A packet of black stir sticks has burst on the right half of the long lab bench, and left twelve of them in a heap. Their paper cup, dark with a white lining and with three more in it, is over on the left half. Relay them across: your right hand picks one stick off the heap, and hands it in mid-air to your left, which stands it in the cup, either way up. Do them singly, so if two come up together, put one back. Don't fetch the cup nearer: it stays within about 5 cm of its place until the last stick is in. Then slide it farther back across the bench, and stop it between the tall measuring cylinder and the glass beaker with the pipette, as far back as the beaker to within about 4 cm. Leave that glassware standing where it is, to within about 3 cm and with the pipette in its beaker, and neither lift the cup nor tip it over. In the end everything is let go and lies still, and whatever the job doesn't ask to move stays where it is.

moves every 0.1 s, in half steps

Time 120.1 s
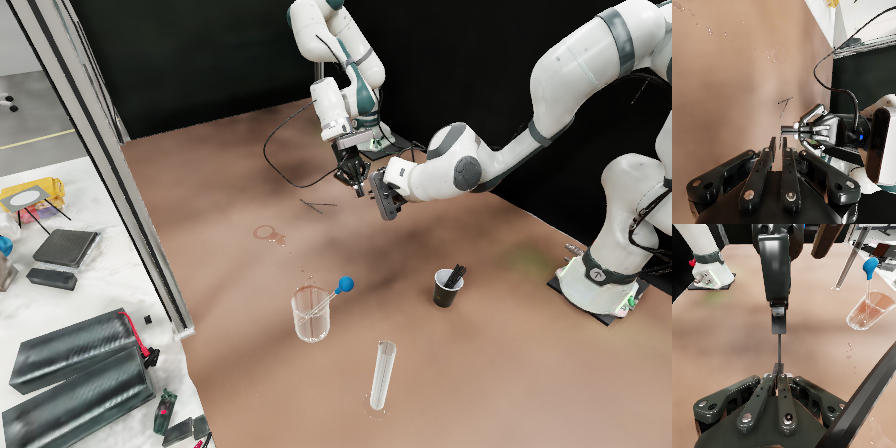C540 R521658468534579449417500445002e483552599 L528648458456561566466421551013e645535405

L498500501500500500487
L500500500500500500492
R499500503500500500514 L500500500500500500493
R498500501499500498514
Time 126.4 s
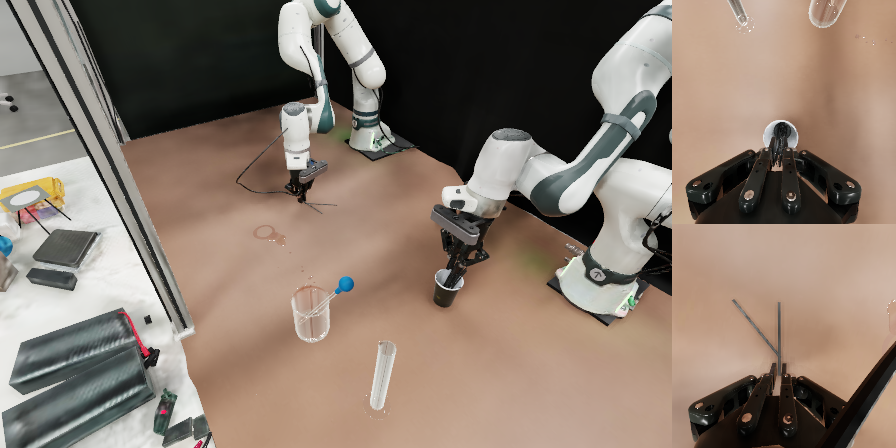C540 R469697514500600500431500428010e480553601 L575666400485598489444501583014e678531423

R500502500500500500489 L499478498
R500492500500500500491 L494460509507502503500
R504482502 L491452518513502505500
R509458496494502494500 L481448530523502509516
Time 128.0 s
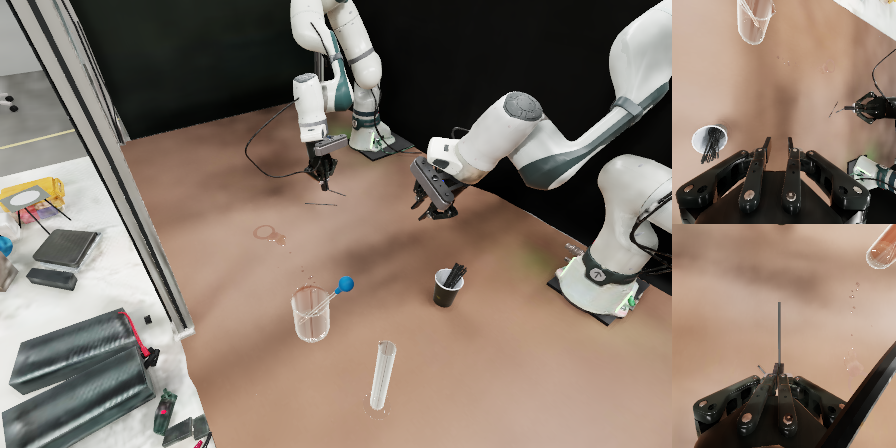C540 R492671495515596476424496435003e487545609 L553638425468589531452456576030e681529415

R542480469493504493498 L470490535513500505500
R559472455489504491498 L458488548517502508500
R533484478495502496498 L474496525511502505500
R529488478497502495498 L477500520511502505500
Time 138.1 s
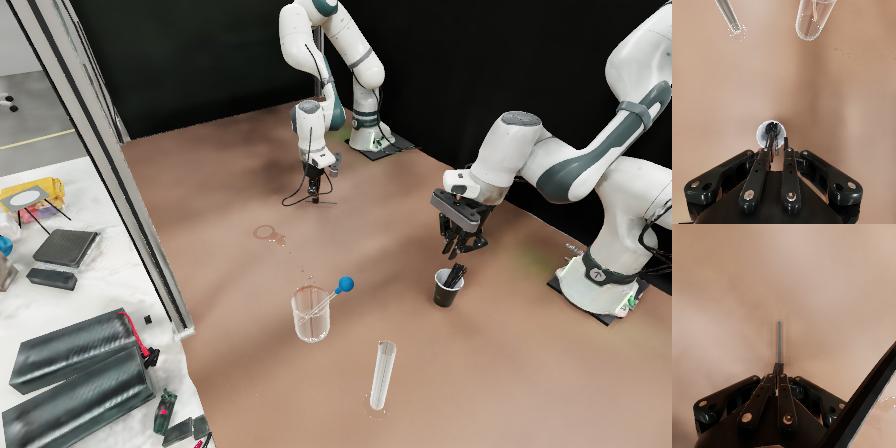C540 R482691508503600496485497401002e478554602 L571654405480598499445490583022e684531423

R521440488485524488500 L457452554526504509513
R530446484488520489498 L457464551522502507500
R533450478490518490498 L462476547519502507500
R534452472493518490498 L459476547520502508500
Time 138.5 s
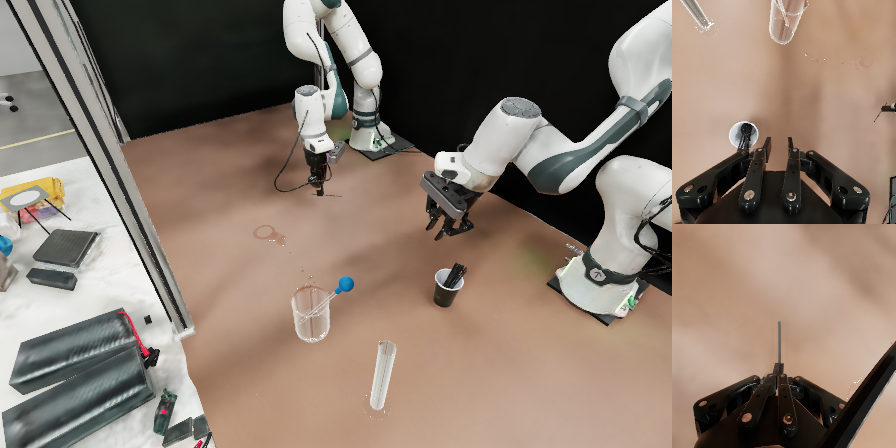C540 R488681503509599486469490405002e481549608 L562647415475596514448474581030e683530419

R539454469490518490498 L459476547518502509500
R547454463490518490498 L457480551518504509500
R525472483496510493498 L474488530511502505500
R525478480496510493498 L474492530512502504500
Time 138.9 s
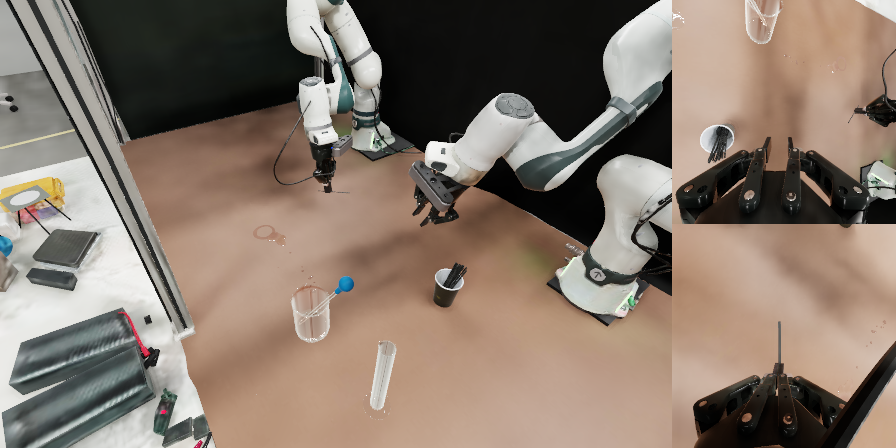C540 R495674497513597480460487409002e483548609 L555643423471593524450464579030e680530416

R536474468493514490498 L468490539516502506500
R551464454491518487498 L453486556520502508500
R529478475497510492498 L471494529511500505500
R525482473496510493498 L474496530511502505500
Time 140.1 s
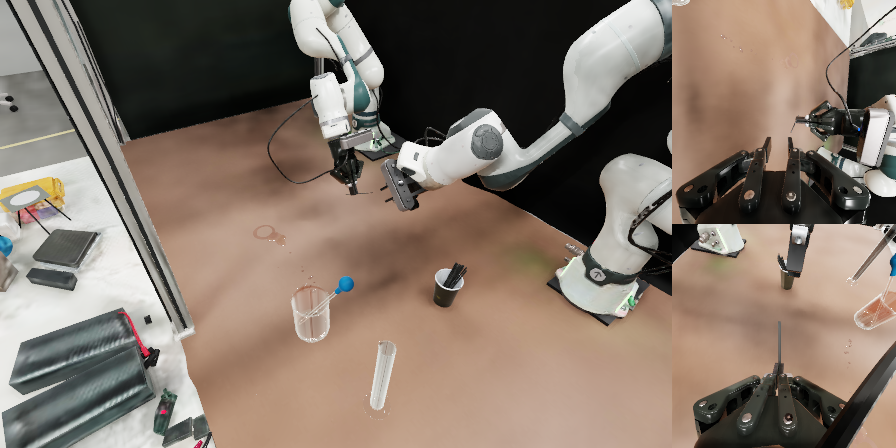C540 R516660474527587459427491432002e484550602 L536640447460573556461431561030e660531408

R519494482494514487498 L485510517516500509500
R514492485495514486498 L487506513514500507500
R509492489495512486498 L492508513514502507500
R509496492497508488498 L492506510513502505500
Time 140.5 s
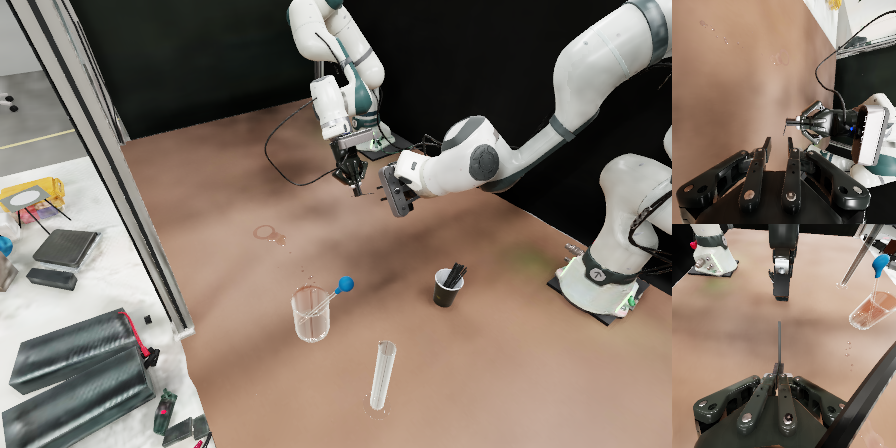C540 R519659470532582452420496440002e482552600 L533642451457563565465422553030e655532406

R509496492496508491498 L492506506507500503500
R510494490497508492498 L494508506
R509494489497506492498 L492508510
R507496493499504496498 L496510505
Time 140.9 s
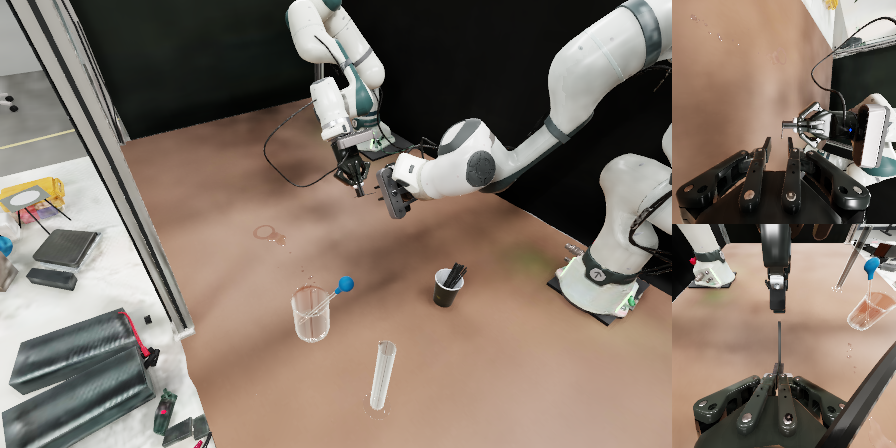C540 R521658468534579449417500444002e481553599 L532643453457562566466421551030e653532405

L497506499
hold
hold
hold
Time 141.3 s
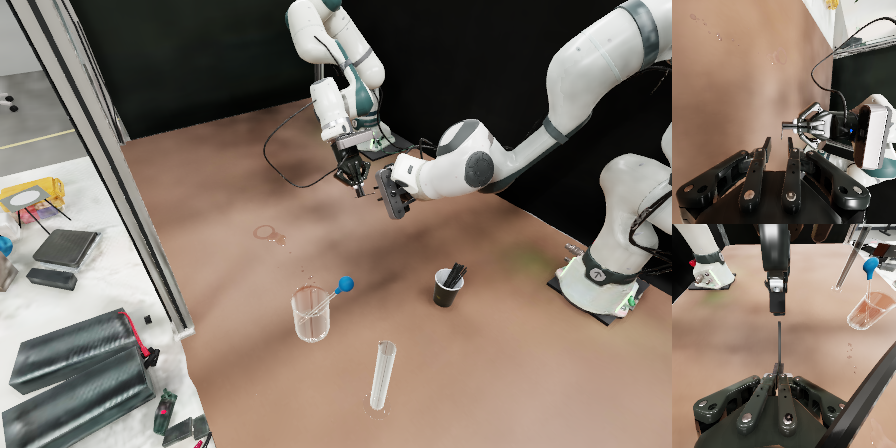C540 R521658468534579449417500445002e481553599 L531643453457562566466421551030e652533405

hold
hold
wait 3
L492510513501500502492
L481518525501500502492
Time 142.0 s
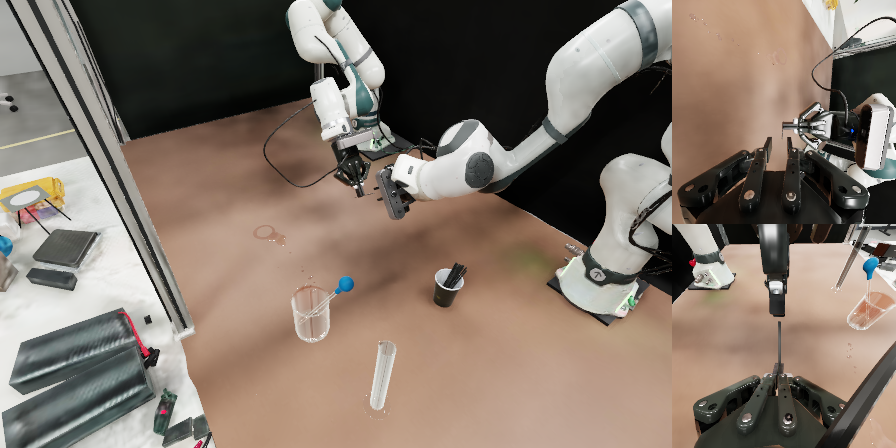C540 R521658468534579449417500445002e481553599 L531644454456561566466421551025e651533405

L476524528500500500486
L477520523500500500492
L488510511500500500488
L494504506500500500494
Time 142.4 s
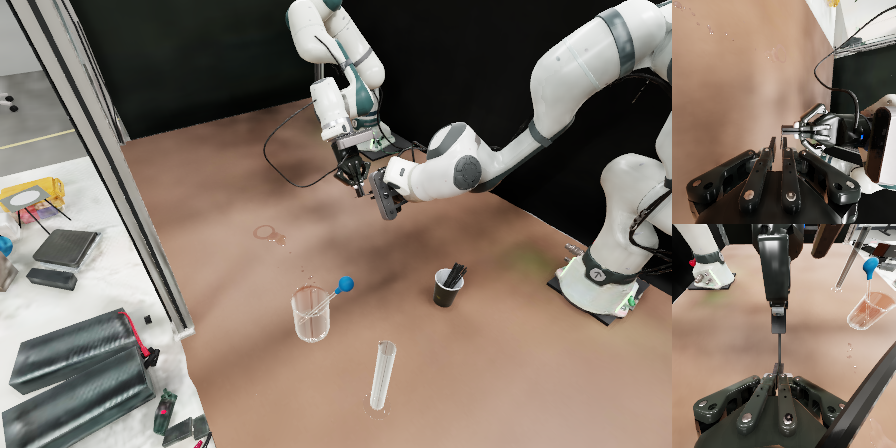C540 R521658468534579449417500445002e481553599 L528648458456561566466421551011e645535404

L497500502500500500487
L497500502502500499492
R500500500500500500514 L498502501502500499493
R500500500500500500514 L499504498
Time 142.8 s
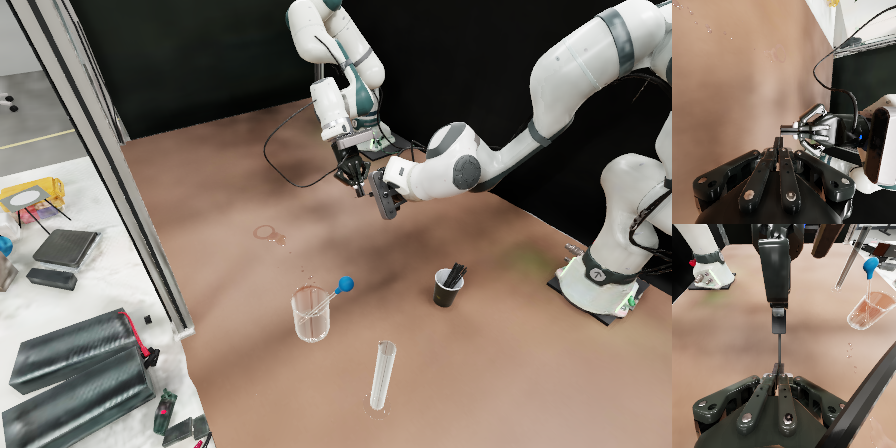C540 R521658468534579449417500445008e481553600 L528648458456561566466421551002e646535405

R488496515500500500513 L507492486496500498500
R477492530 L518478473491500497500
R470490542508500504500 L537470458484498494499
R475490538513500508500 L550474452479498490499
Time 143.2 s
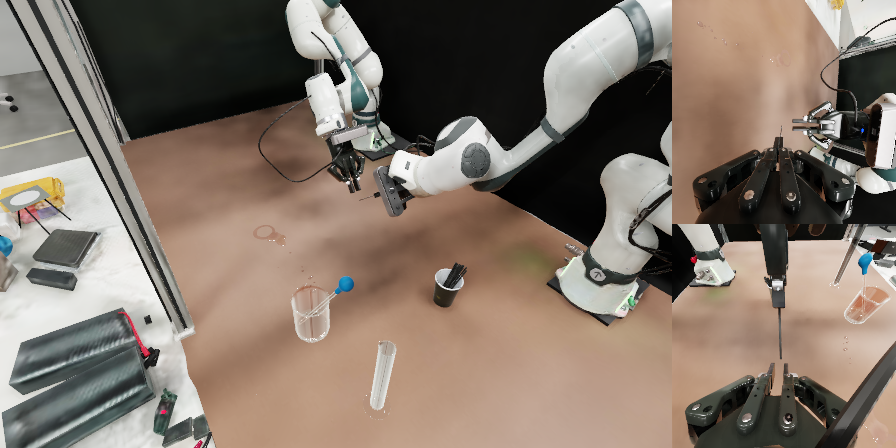C540 R516656474532581451417500445016e481551606 L532644452458568560464426557002e653533406

R489490522513500508500 L539482464484498491499
R486490522512500507500 L536484464486498493499
R475492531512500507500 L543490456484498491499
R469488536512500507500 L555486449482498491499
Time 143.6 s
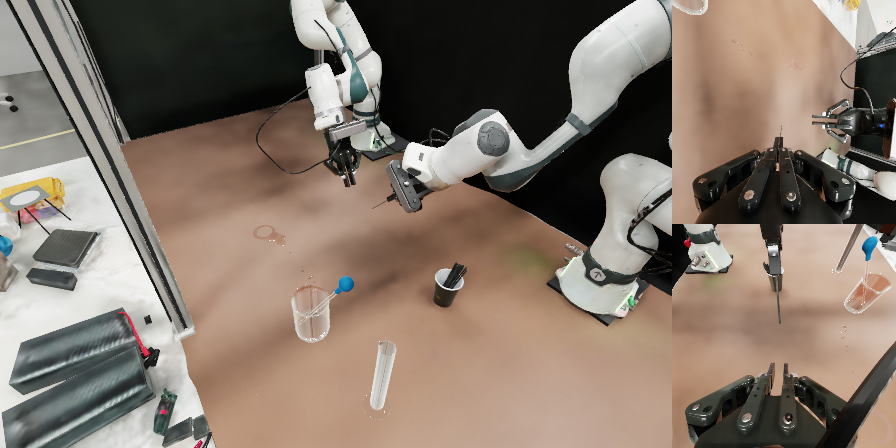C540 R513655479528586458417500445016e485547609 L538642444460576552459435564002e663530408

R474486532510500508540 L557482452482500491499
R478488532512500507540 L556490450482498491499
R474488530513500508540 L553494450483498490499
R477488527513500508540 L554492451484498491499
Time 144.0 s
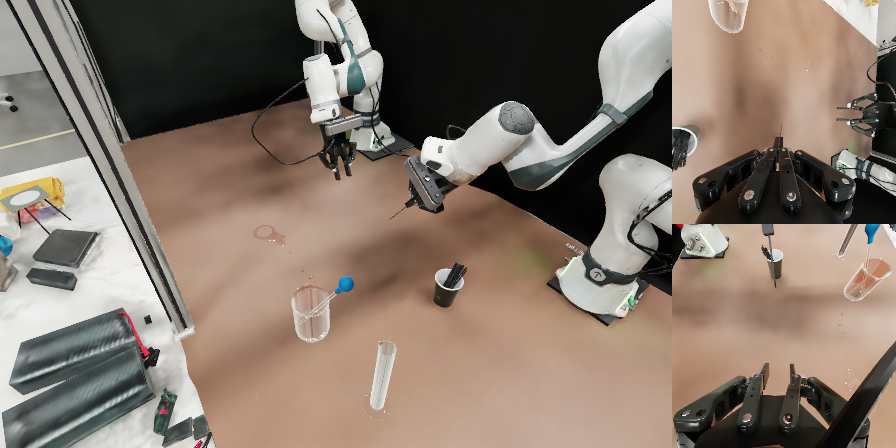C540 R507652486523591466417500445040e489542614 L551639433465585540455447572002e678529413

R479486522513500508540 L554492451483498492499
R479488522512500507540 L556494450482498491499
R479488519512500507535 L557496452482498491499
R481490518513500508527 L556498450482498491499
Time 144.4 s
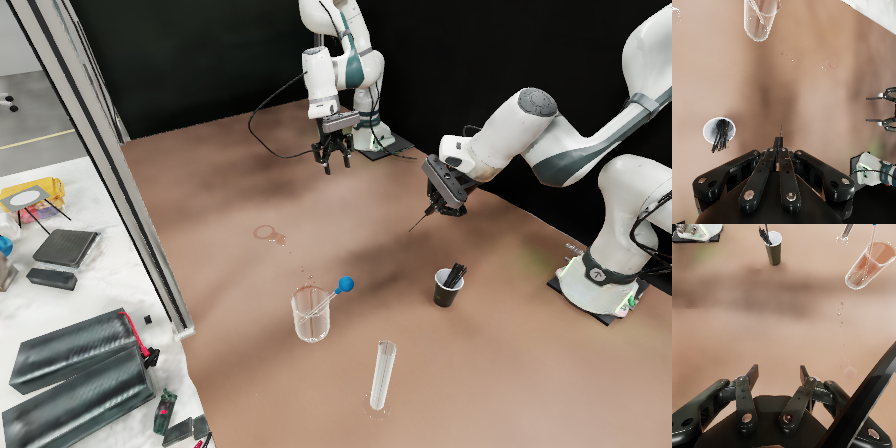C540 R503650490519594473417501445070e492540616 L560637424469590529452458577002e688530417

R484488516511500509518 L552500452483496492499
R483486514514500510510 L553500454479496490499
R482490517514500510500 L547500456478498489499
R485492510512502507500 L535500469483498492499
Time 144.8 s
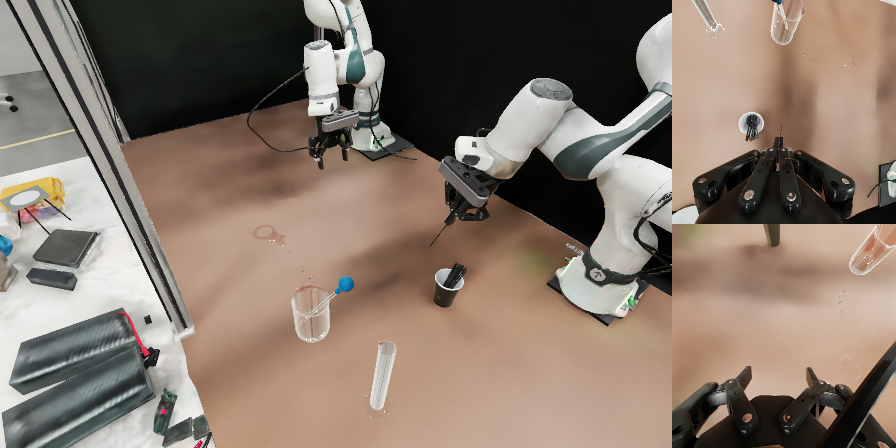C540 R500648494512598483417500444088e497538615 L571638414474595515448473581002e698534424

R490492507510502508500 L525500473484498494499
R488494508512500507500 L526504475483496492499
R487492506510500508500 L526500475482496491499
R491492504510500508500 L521500481483498492499
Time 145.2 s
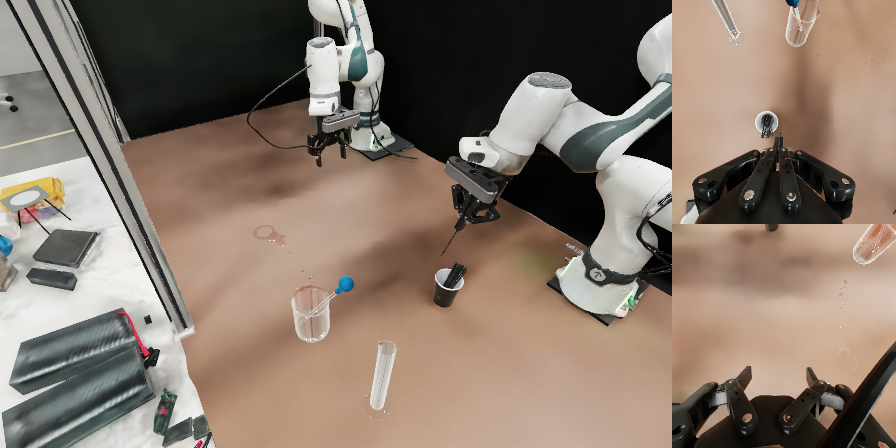C540 R498647496507599490417500444088e501536613 L576638408479598502446487583002e701536429

R490496507510502508500 L515502483486498493499
R492494503510502508500 L513502487487498495499
R493496500508500504500 L511500488488498493499
R492496503507500503500 L512498489489498495499
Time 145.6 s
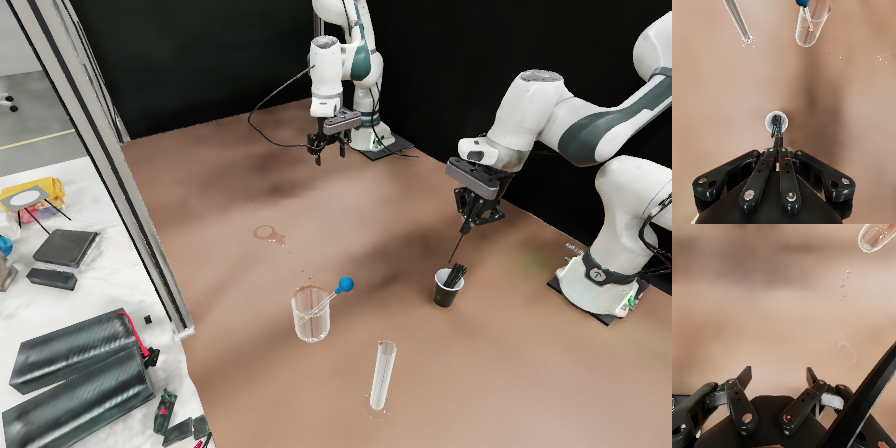C540 R497646497502600496417500444088e504535610 L578638406483598494445496584002e702538432

R491496504505500504500 L509498489491498497499
R491494504506500506500 L510500486491498497499
R494496502505500504500 L509502492493498497499
R496498498 L505500497
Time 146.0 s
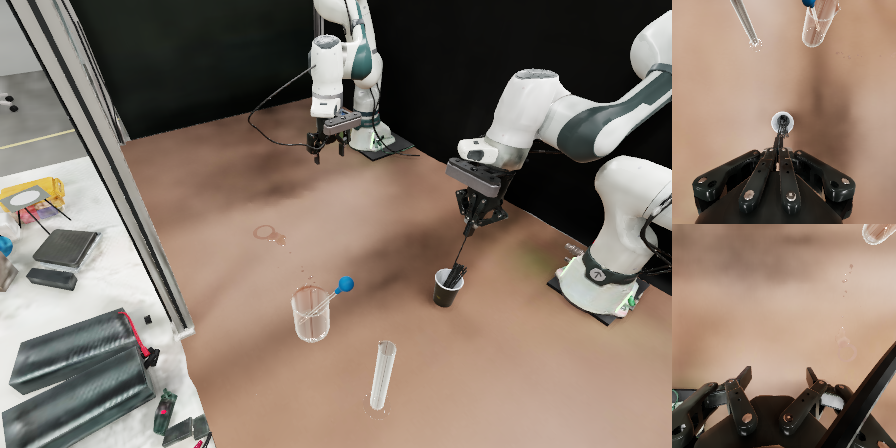C540 R496645498500600500417500444088e505535609 L580638404485598488445502583002e702538434

R494500499
hold
hold
hold
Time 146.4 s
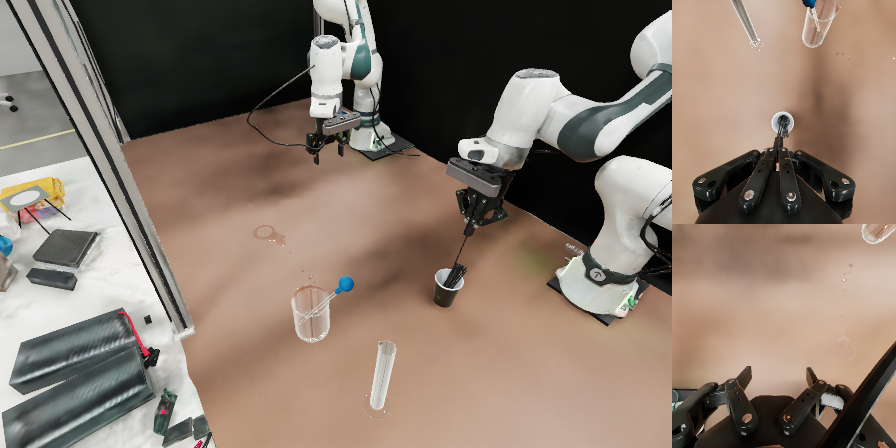C540 R496645498500600500417500444088e505535609 L580638403485598488444502583002e703539434

hold
hold
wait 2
L494526499
L489550498499500498499
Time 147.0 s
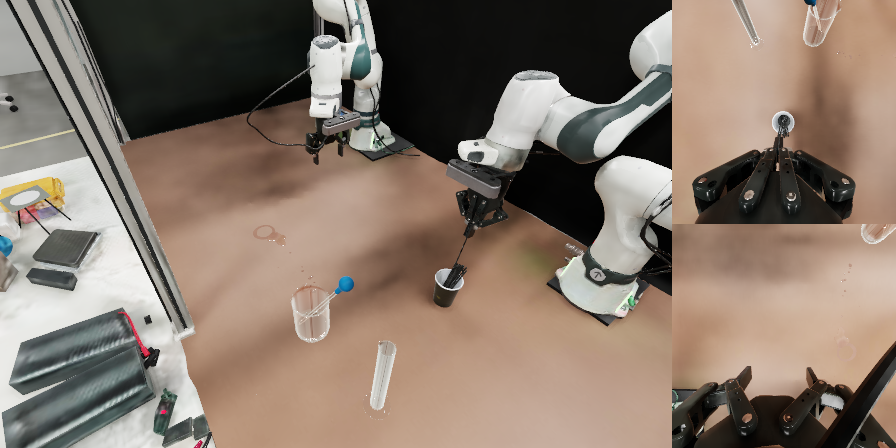C540 R495645498500600500417500445088e505535609 L580641403486598487444503583002e701538433

L484572494
L483570490
L488558489
L490562492
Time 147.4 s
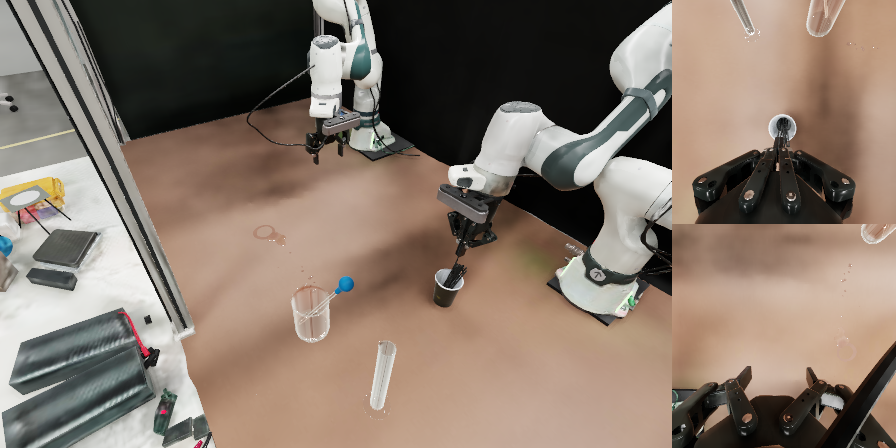C540 R495645498500600500417500445088e505535609 L578654402486598487444503583002e690534430

L487566492
L490550492
L489534495
L493524497
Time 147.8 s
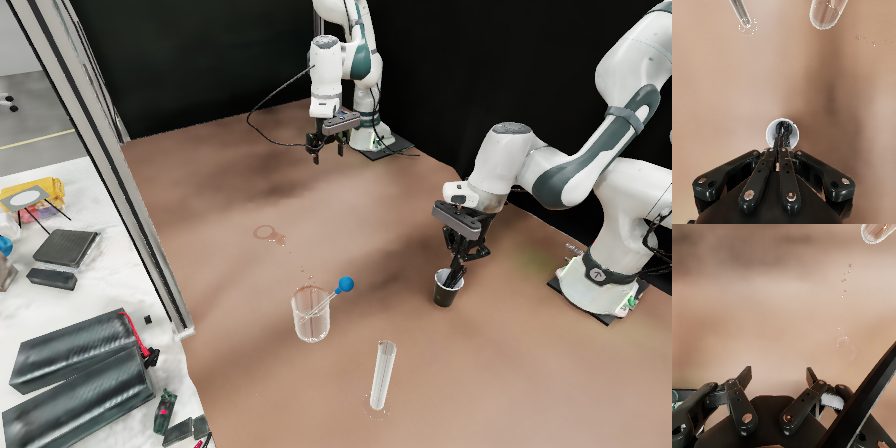C540 R495645498500600500417500445088e505535609 L576663400486598487444503583002e681532426

L496522501
L496516498
L496504501500500500514
L497500502500500500512
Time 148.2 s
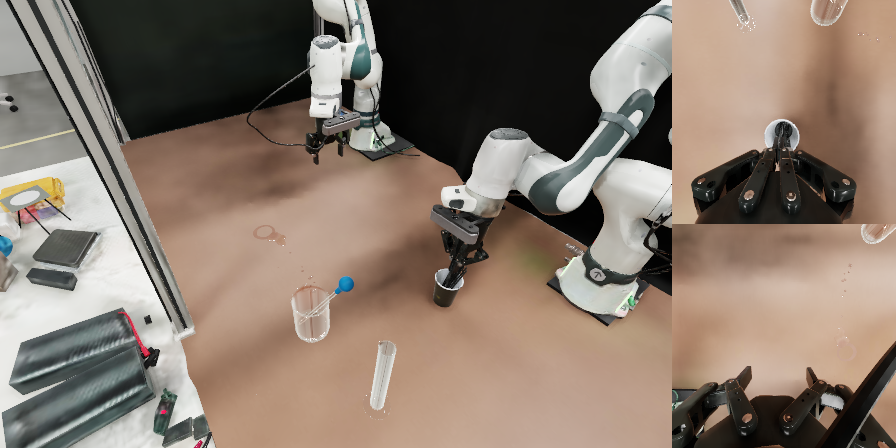C540 R495645498500600500417500445088e505535609 L576666400486598487444503583004e677531424

L498488501500500500510
L499476503
L508458516496498505500
L518452526492494510500
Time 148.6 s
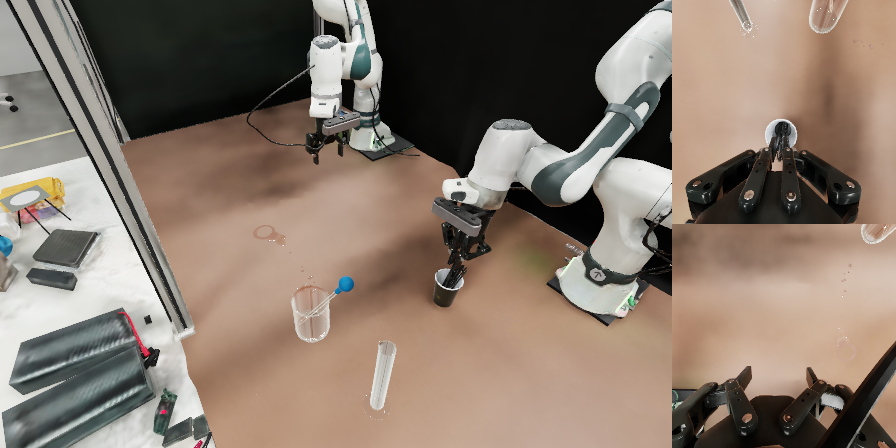C540 R495645498500600500417500445088e505535609 L576660402484598485443503582014e684533428

L535472544487490513519
L544496555487490513519
L535508549491494511516
L526524535491494511506
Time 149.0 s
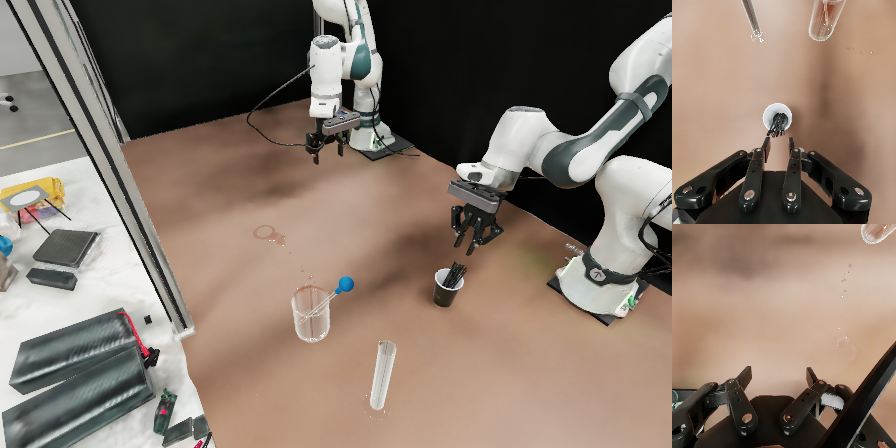C540 R495645498500600500417500445088e505535609 L584659411477594476437505578033e701539437

L524544532491492511500
L525558536490492514500
L515560526490492514500e484520544
L506566513489492512500e462522557
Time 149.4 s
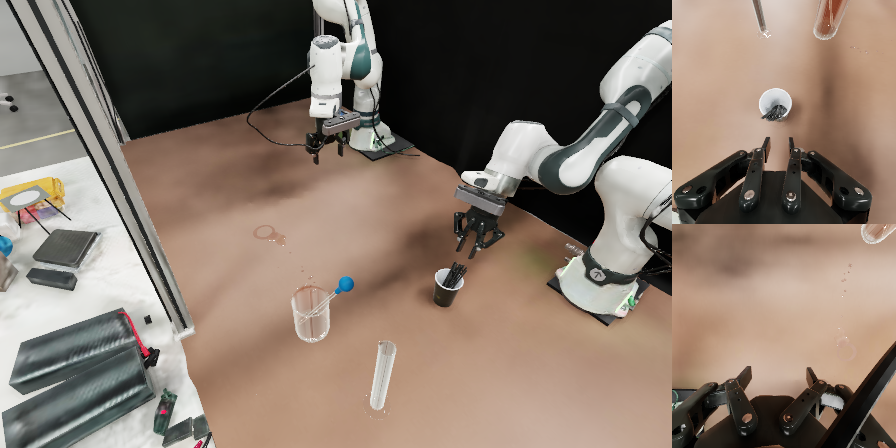C540 R495645498500600500417500445088e505535609 L589670416470590467432505573033e701543444

L501570509489492512500
L493570504488490515500
L489566498487490516500
L488546493489494512500
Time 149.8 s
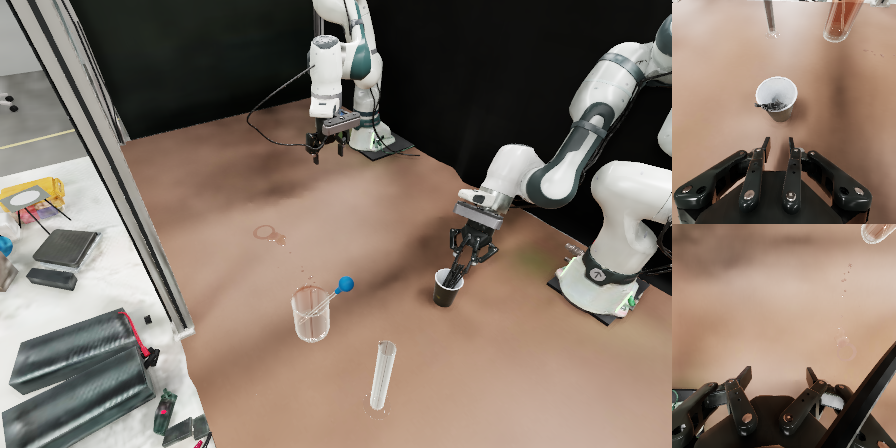C540 R495645498500600500417500445088e505535609 L588684415464583456427504568033e691551458

L487534495492494513500
L488528496492492513500
L486528490489492512500
L485522496489494512500
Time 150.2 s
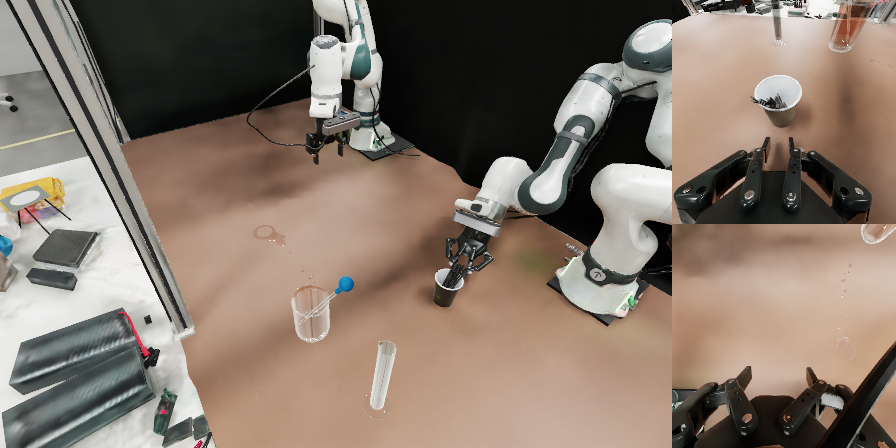C540 R495645498500600500417500445088e505535609 L586689412460576449423503563033e689562468

L491516497493494512500
L491512494492494510500
L491510497494496509500
L490508500
